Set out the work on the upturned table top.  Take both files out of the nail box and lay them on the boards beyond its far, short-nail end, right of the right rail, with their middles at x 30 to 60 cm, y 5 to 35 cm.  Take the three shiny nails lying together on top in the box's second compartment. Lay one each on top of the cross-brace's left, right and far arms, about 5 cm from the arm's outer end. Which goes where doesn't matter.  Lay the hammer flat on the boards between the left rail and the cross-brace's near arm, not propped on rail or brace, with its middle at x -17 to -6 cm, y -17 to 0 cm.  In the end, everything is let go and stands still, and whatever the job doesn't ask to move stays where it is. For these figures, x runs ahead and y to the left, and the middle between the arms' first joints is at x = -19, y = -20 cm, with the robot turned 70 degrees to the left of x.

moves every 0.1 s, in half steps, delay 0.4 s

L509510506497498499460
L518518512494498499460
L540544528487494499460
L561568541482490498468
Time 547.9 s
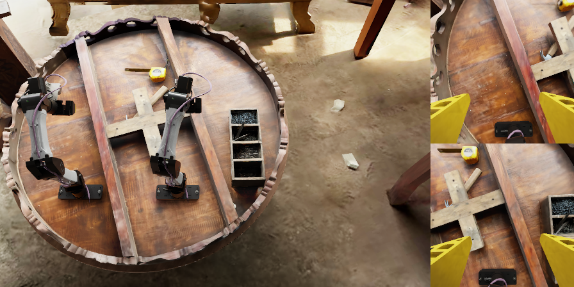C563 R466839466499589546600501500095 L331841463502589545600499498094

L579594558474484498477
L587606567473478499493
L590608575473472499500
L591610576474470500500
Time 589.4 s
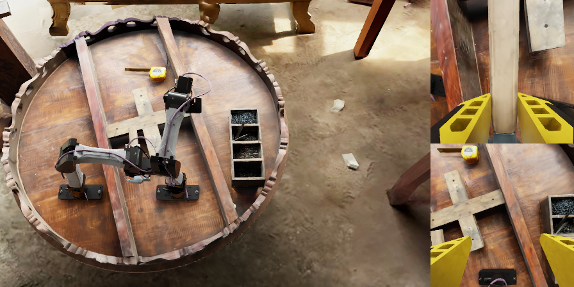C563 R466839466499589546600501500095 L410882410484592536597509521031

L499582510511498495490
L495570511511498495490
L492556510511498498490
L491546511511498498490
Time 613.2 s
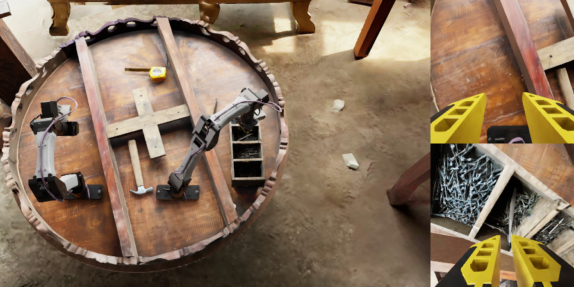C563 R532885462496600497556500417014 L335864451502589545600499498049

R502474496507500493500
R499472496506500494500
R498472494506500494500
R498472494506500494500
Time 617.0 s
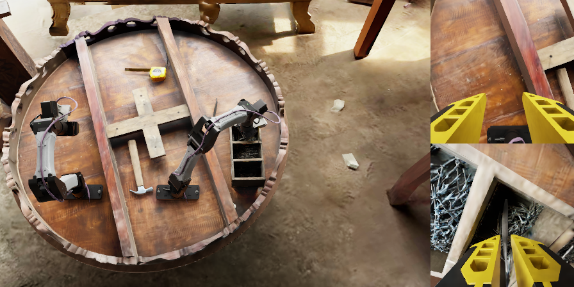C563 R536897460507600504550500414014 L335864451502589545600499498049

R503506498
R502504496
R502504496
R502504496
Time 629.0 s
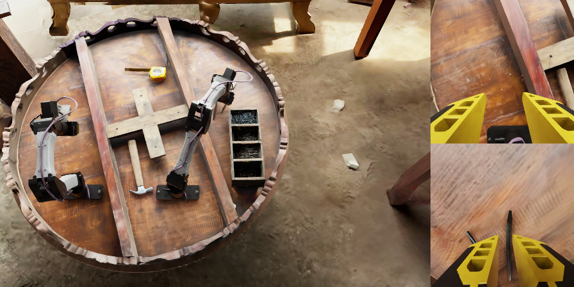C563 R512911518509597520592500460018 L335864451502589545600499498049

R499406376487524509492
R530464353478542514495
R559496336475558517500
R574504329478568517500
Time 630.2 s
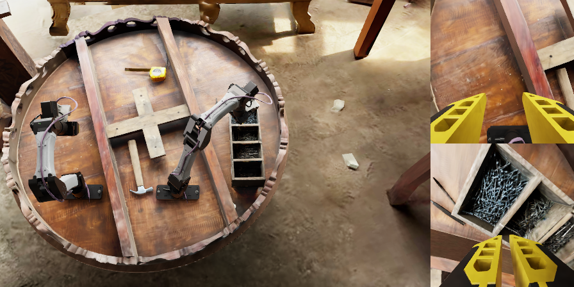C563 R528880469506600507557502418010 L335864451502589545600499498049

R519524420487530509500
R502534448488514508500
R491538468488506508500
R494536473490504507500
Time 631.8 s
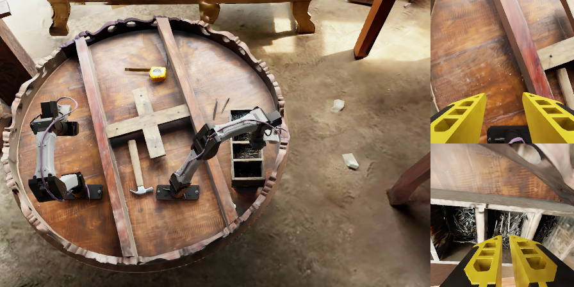C563 R543885439501600498517497401010 L335864451502589545600499498049

R491510479493502504500
R491510479492502506500
R490510478492502506500
R490510478492502506500
R490510478492502506500
R491510479492502506500
R490510478492502506500
R490508481493500504500
R489508483493500504500
R489508483493500504500
R492506484495500503500
R493504486495500503500
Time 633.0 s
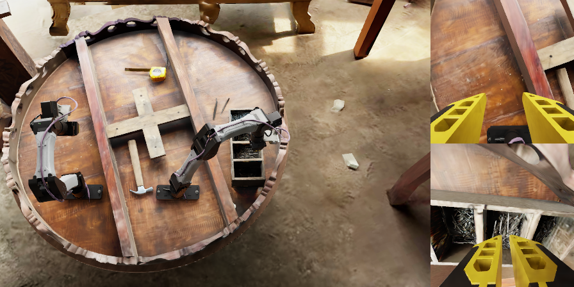C563 R544885438501600497517497401010 L335864451502589545600499498049

R493504486495500503500
R493504486495500503500
R493504486
R493504486
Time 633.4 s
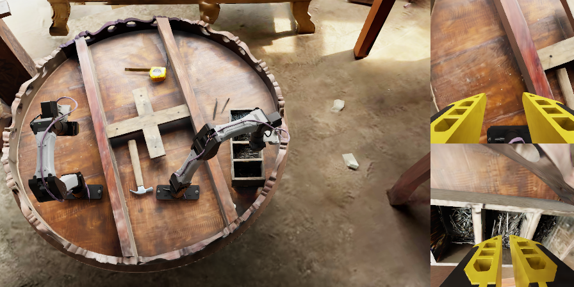C563 R543886438500600496516497401010 L335864451502589545600499498049

R493508486495502503500
R490514485495502503500
R490518485495504503500
R492520488
R498512489
R499508491499504498500
R502502492
R500498493
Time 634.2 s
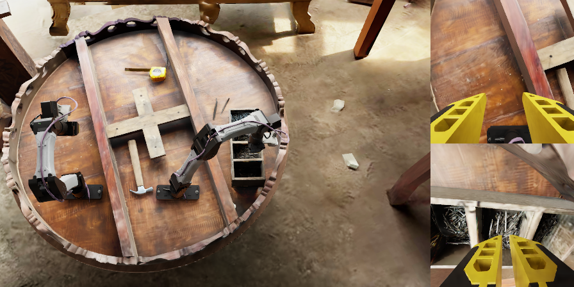C563 R542888437498600495516495401010 L335864451502589545600499498049

R500496493
R498496494
R498496494
R498496494
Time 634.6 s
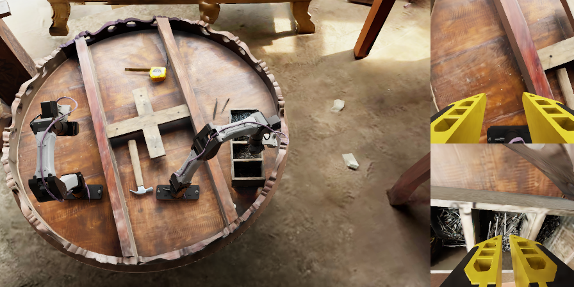C563 R542890436497600495516495401010 L335864451502589545600499498049

R498496494
R498496494
R498496494
R498496494
R497496495
R498496497
R499494498
R500492500
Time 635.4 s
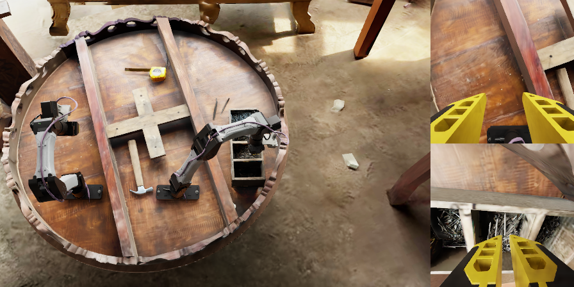C563 R542890436498600495515495401010 L335864451502589545600499498049

R500492500
R500492500
R500492500
R500492500
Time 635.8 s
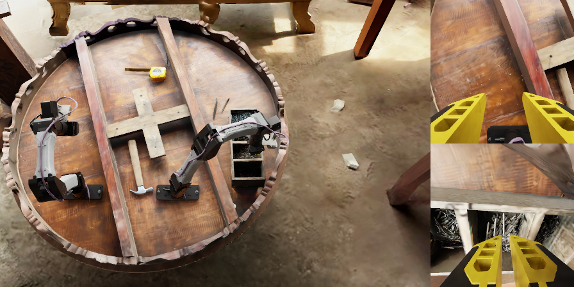C563 R542891436497600494515494401010 L335864451502589545600499498049

R500494500
R500496500
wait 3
R502504503502502499500
R502506506
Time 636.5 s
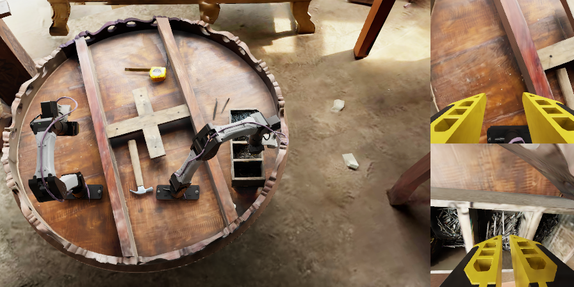C563 R542890436498600494515495401010 L335864451502589545600499498049

R503514508504502499500
R503520508
R502526506
R503528508
R503528508
R504528509
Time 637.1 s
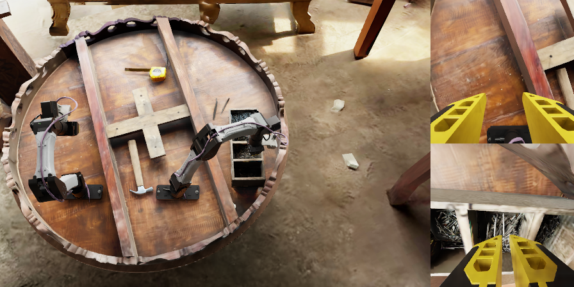C563 R542891436498600494514495401010 L335864451502589545600499498049

R503528508
R503526508
R502522506
R500520507
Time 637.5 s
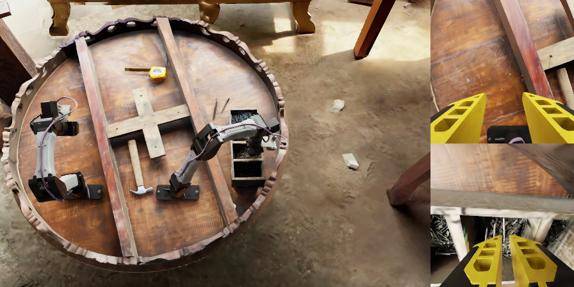C563 R541895435498600494514495401010 L335864451502589545600499498049

R500518507
R499520506
R499518506
R499520506
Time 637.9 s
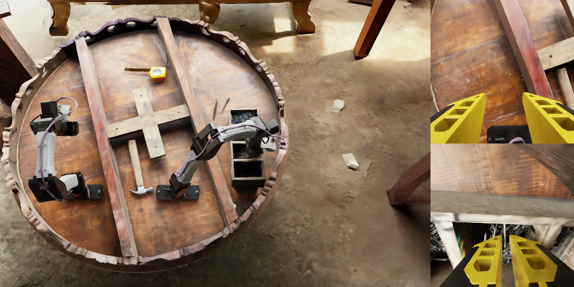C563 R541897435499600495514495401010 L335864451502589545600499498049

R499520506
R499520506
R499520506
R499518506
R498518504
R498518504
R498518504501502504490
R499518503501502504490
R498518501
R497518499
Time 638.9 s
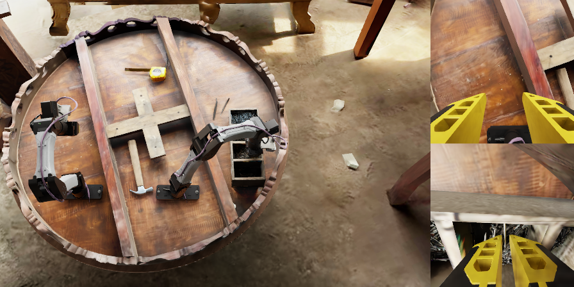C563 R541897435500600495513495401010 L335864451502589545600499498049

R497518499
R497508499
R497500499
R497474499
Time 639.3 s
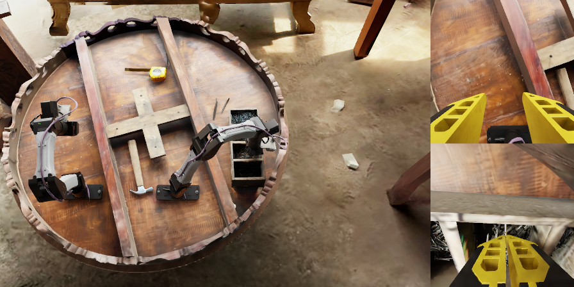C563 R541898436500600497513497401001 L335864451502589545600499498049

R499450498
R501430497
R498422497
R491430494496500505499
R486440493497498507499
R483458492496498508499
R486468493496498508499
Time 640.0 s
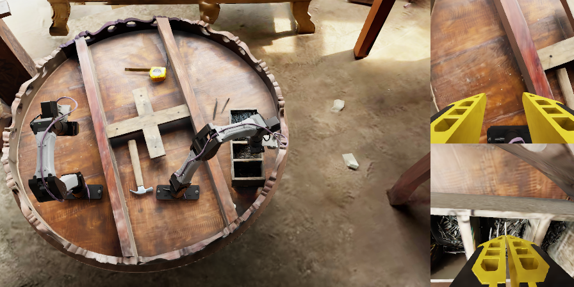C563 R543891437501600497512497401001 L335864451502589545600499498049

R488478493496498505499
R492484496
R493490497
R494490499
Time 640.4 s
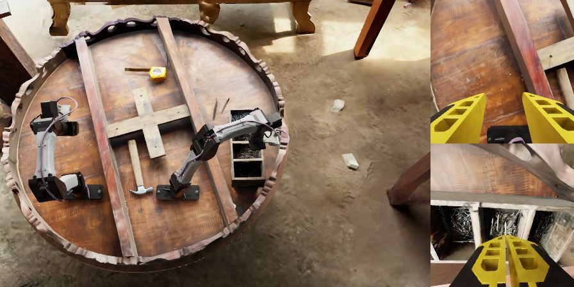C563 R543883436500600497512497401001 L335864451502589545600499498049

R496490498
R496490498
R497490499
R497490499
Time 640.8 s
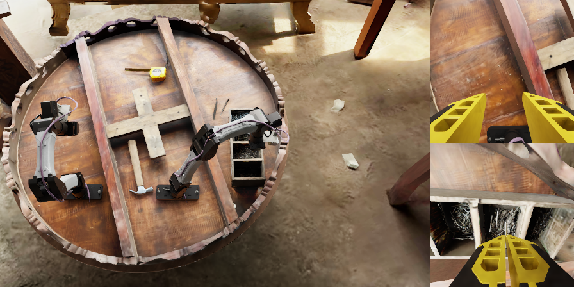C563 R542882436499600497512497401001 L335864451502589545600499498049

R497490499
R497490499
R497490499
R497492499
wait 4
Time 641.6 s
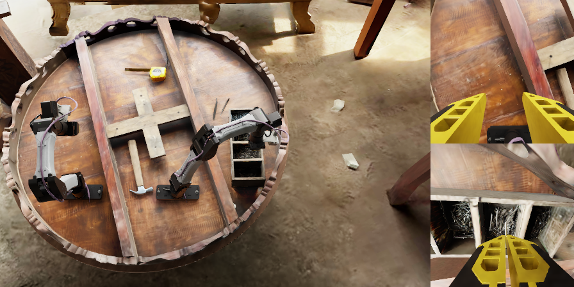C563 R542881436499600497512497401001 L335864451502589545600499498049

R490502507
R480502513
R448502534501498502499
R416502554501496502499
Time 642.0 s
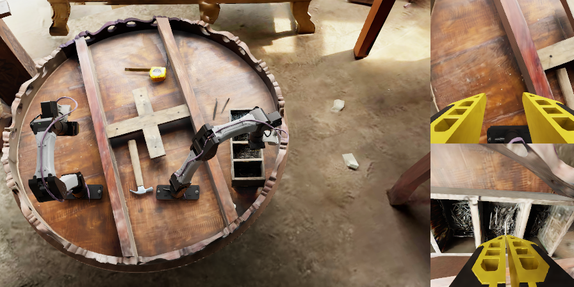C563 R541881436499600496512496401001 L335864451502589545600499498049

R386496574503494498499
R374486586508496494499
R371486591510498493499
R372492592508502494499
R371498591508504497499
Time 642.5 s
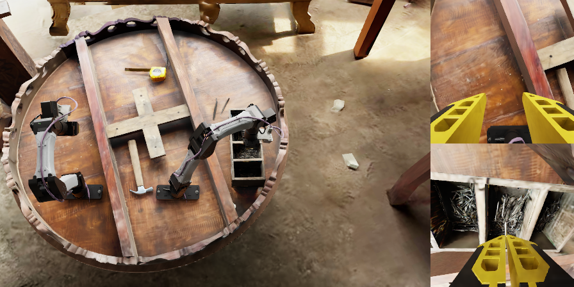C563 R533883441495600493516494402001 L335864451502589545600499498049

R368502590507504500499
R367500586507506500499
R367498586509506499499
R366498584507506500499
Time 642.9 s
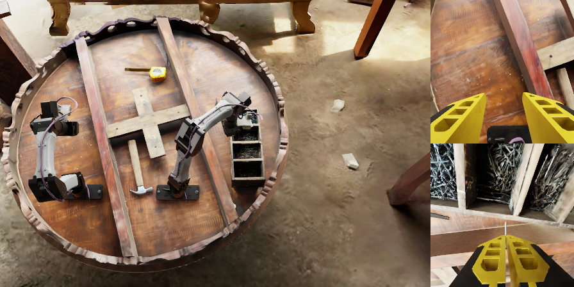C563 R511881456498600494524495403001 L335864451502589545600499498049

R368498587508506502499
R370498593508506502499
R369506592504506502499
R376520580501506504499
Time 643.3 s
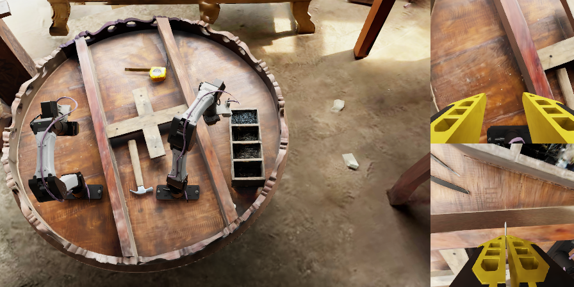C563 R489881470499600494530495405001 L335864451502589545600499498049

R385528569498508504499
R416550546496510505499
R438568534497510502499
R464572519497510502499
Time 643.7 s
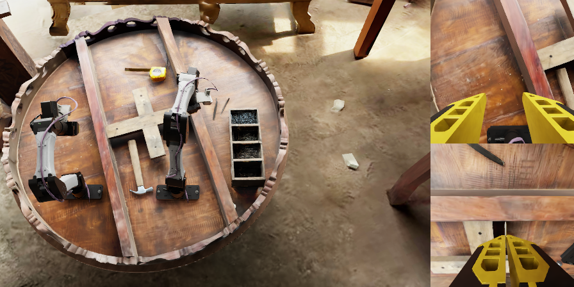C563 R467880486500600500534500406001 L335864451502589545600499498049

R478572514499508503499
R489562509499506503499
R492554506
R492544506
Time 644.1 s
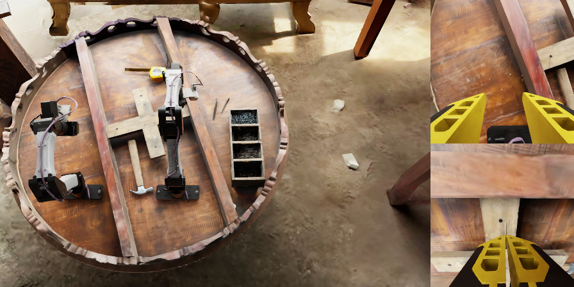C563 R453887494499600498534499406001 L335864451502589545600499498049

R492540503
R492534503
R493530500
R492528498
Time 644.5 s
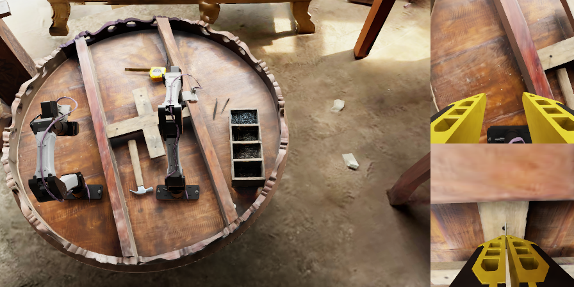C563 R452894495499600498532498405001 L335864451502589545600499498049

R492524496
R493524493
R493524493
R493524493
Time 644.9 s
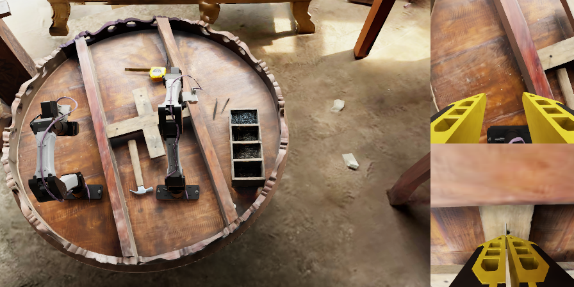C563 R452896496499600500531500405001 L335864451502589545600499498049

R491522494
R493522493
R493522493
R493522493
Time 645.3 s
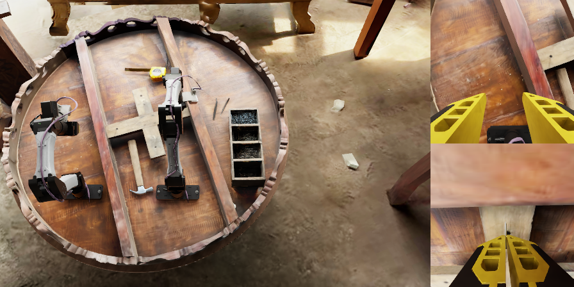C563 R452896496499600500531500405001 L335864451502589545600499498049

R491522494
R493522493
R494518494
R493514497
R493514497
R493514497
R493514497
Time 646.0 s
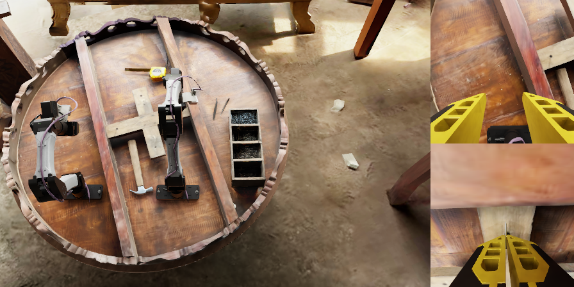C563 R452897495499600499531499405001 L335864451502589545600499498049

R495514496
R493514497
R495512496
R495510496
R496508498
R496508498
R496508498
R496508498
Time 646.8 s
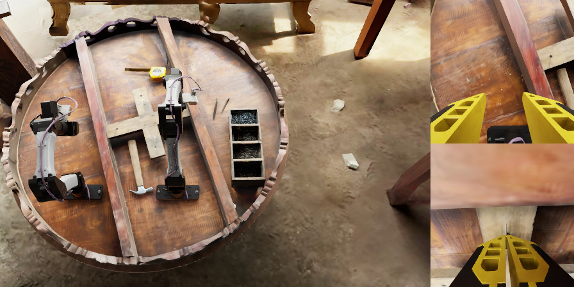C563 R452898495499600499531499405001 L335864451502589545600499498049

R496508498
R496508498500500500514
R496508498500500500508
R498506497498500501505
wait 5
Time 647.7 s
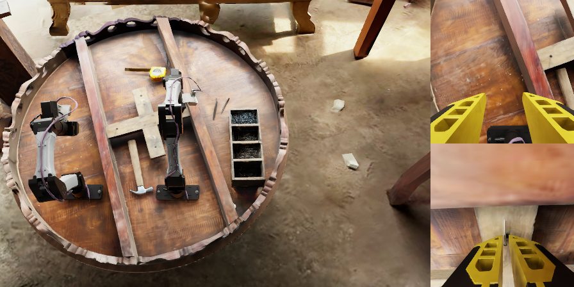C563 R451898495498600498531499405008 L335864451502589545600499498049

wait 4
R500494500
R500486500
R500458500
R500430500
R508390497502502499500
R514368486502502499500
R551392454504506499500
R584424425508510502500
R621456400511512502500
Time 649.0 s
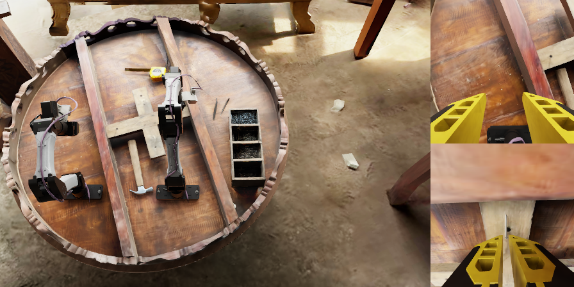C563 R451893496498600499531500405008 L335864451502589545600499498049

R636464405523512502500
R634472423534508501500
R631478433539504501500
R630482440540502500500
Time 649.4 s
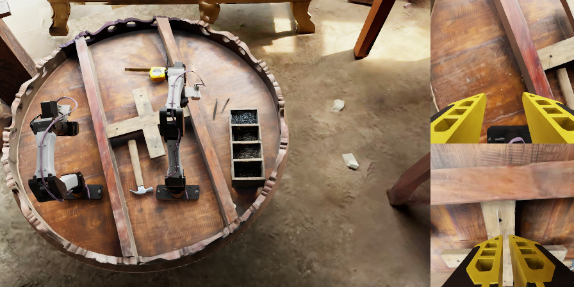C563 R459881490497600500526501403008 L335864451502589545600499498049

R632482442539502498500
R630482440538500496500
R629482438539498493500
R629482438539498493500
